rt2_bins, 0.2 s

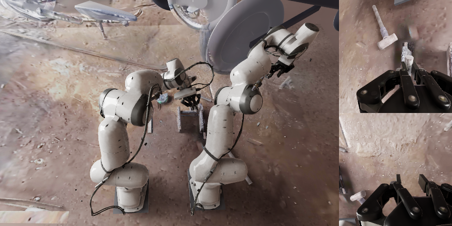R 563 -668 344, 0 1 -100, -3 -100 -1, 46. L 422 -183 204, -49 -43 -76, -4 88 -47, 17. Camera -164 11 1269, 46 -2 -89, -4 -100 1

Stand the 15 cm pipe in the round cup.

0 128 128 128 128 128 128 124 135 124 124 136 148 143 254
